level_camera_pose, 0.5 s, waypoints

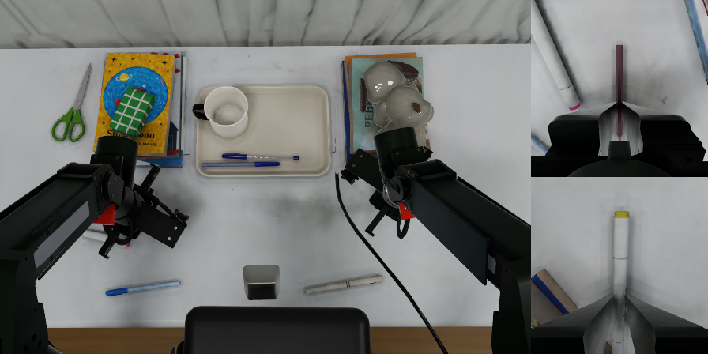R 227 826 187, 16 97 18, -60 24 -76, 12. L -237 830 144, 0 100 -1, 48 1 88, 6. Camera 843, -1 97 26, 100 1 0
R557706297516597518440524424012 L441708286500600499548501588006

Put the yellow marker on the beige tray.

R561699278516599502473506404000 L438700266491598485548517586000
